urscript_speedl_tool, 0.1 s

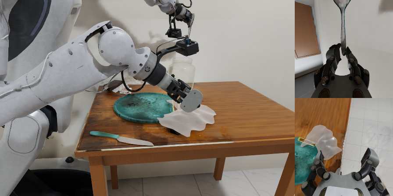R 117 202 496, 78 59 20, 25 0 -97, 121. L 210 13 1033, 68 42 60, -66 0 75, 13. Camera 364, 0 38 92, 100 0 0

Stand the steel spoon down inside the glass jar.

speedl(in_tool([0.012, 0.090, -0.028, 0.02, 0.00, 0.00]), a=5) # right
rq_move(0) # right
speedl(in_tool([0.125, -0.004, 0.046, 0.01, -0.04, -0.03]), a=5) # left
rq_move(255) # left
